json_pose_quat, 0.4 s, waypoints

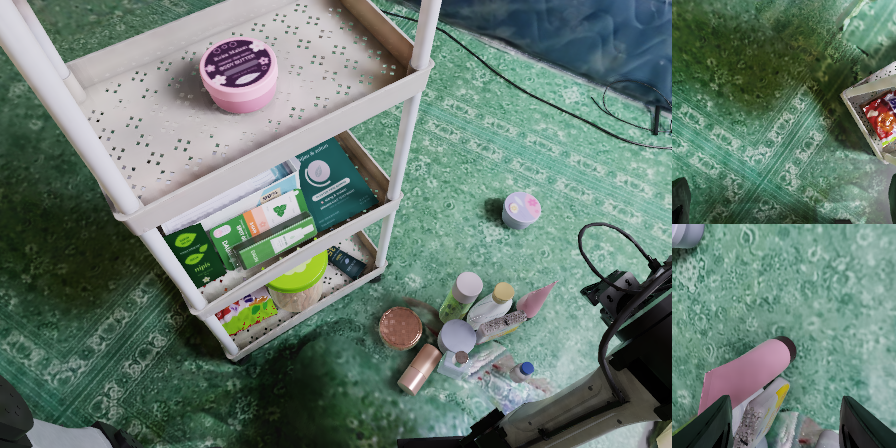R 236 -485 163, 46 6 -88, -70 -59 -41, 53. L 269 395 489, 46 -1 -89, 2 -100 2, 98. Camera -35 -34 945, 49 -2 -87, -4 -100 0
{"right": {"position": [0.236, -0.485, 0.163], "rotation": [0.136, -0.869, 0.432, -0.198], "gripper": 0.053}, "left": {"position": [0.269, 0.395, 0.489], "rotation": [0.007, 0.972, 0.011, 0.236], "gripper": 0.098}}

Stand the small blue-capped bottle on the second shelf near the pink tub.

{"right": {"position": [0.161, -0.447, 0.129], "rotation": [0.099, -0.916, 0.160, -0.354], "gripper": 0.052}, "left": {"position": [0.270, 0.395, 0.489]}}
